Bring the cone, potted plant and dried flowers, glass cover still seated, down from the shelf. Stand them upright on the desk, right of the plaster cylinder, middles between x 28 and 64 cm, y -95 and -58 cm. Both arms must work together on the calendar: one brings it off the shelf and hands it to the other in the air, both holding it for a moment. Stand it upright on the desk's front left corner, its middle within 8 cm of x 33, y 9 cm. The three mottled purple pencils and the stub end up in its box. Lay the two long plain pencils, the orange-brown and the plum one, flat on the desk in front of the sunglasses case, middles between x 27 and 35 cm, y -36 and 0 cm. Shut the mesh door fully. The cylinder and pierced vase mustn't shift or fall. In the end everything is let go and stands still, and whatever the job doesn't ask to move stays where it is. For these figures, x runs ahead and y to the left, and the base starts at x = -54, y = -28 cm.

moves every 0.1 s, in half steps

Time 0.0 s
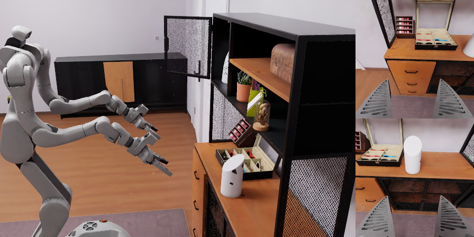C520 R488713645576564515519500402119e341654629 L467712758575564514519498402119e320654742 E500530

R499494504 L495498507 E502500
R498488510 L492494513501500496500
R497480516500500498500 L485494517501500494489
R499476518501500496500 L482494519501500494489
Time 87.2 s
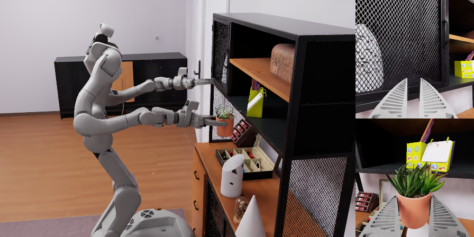C520 R554654661592519535535501407080e391643615 L551627769596488474474498404029e385652783 E500530

R504524474501506502490
R504526476501506502490
R504524474501506502490
R504524474500506502490
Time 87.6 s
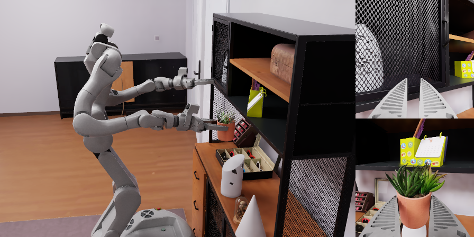C520 R555658657593520532532501405080e390643616 L551628769596488474474498404029e385652783 E500530

R503520480
R503518480500506500490e495504513
R504520476500506500490e494506517
R504524476501506502490
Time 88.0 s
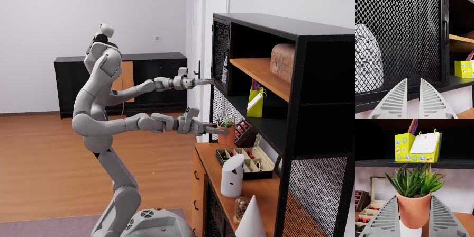C520 R555662652594520528529501404080e389643618 L551628769596488474474498404029e385652783 E500530

R506522477501506502490
R506518475502506500490
R507518473500506500490
R506520475500506502490
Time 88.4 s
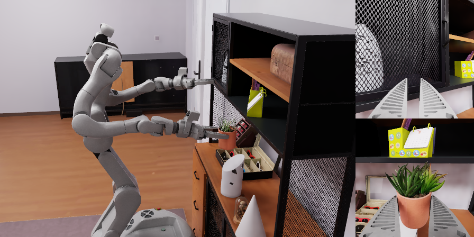C520 R556665648594521525526501403080e389644619 L551628769596488474474498404029e385652783 E500530

R505516481
R505514479500506500490
R506516475500508500490
R506520475502508500490
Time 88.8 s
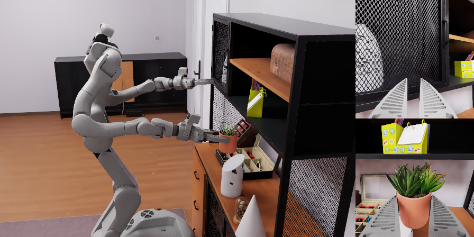C520 R557668643595521521522501402080e389644620 L551628769596488474474498404029e385652783 E500530

R506522477
R506520477500506502490
R506518477500506502490
R506520475500506502490
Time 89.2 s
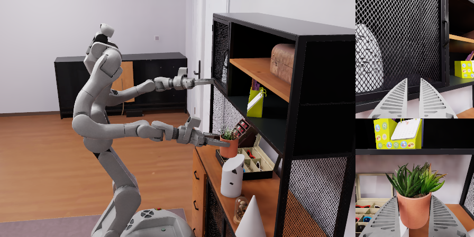C520 R557672639596522518518501402080e389645621 L551628769596488474474498404029e385652783 E500530

R505518481
R507514481500506500490
R507518479500506500490
R507522479502506500490
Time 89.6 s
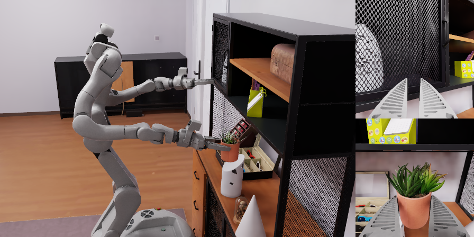C520 R558675635596523515515501401080e390645622 L551628769596488474474498404029e385652783 E500530

R507524481502506500490
R506524483500506500490
R507524481500508500490
R507524481502506500490
